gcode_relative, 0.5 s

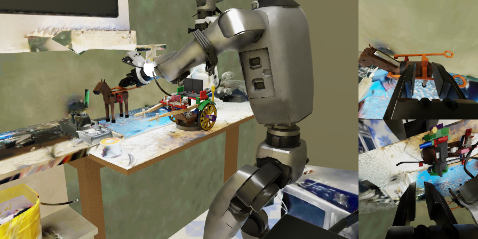R 233 -41 234, -3 -1 -100, 27 96 -2, 14. L 464 120 125, 90 19 -39, 21 -98 1, 27. Camera -363 749 302, 64 -71 -29, -74 -67 0

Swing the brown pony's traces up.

T2 G91 G1 X5.1 Y1.0 Z-2.2 A0.0 B0.0 C0.0 S28.0
